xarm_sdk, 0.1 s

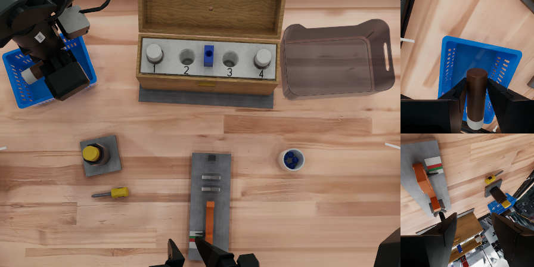R -104 28 127, 60 37 -71, -2 89 45, 44. L 222 259 91, -2 2 -100, -85 -52 0, 26. Camera 2 1 858, 11 0 -99, 0 -100 0
right.set_servo_cartesian([-103.9, 27.5, 126.7, 147.4, 33.0, 162.2])
right.set_gripper_position(465)
left.set_servo_cartesian([221.5, 258.9, 90.6, 179.9, 1.6, -58.7])
left.set_gripper_position(271)

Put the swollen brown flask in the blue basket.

right.set_servo_cartesian([-103.9, 27.4, 126.6, 147.4, 33.0, 162.3])
right.set_gripper_position(470)
left.set_servo_cartesian([221.2, 259.1, 90.6, 179.9, 1.6, -58.7])
left.set_gripper_position(0)
